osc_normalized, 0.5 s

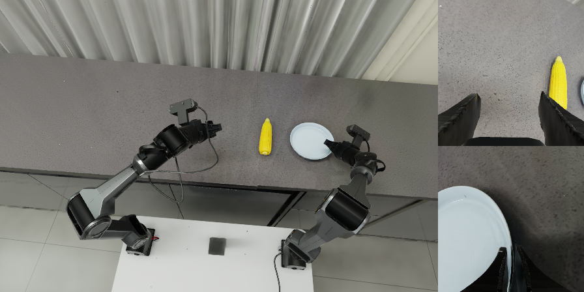R 368 -415 39, 68 9 -73, -27 -90 -35, 3. L 292 62 211, 63 -28 -72, 6 -91 41, 49. Camera -152 -6 914, 48 3 -87, 8 -100 1

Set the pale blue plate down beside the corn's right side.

[-0.001, -0.007, -0.001, -0.006, -0.005, -0.003, 1.00, 0.000, 0.000, 0.000, 0.000, 0.000, 0.000, -0.02]
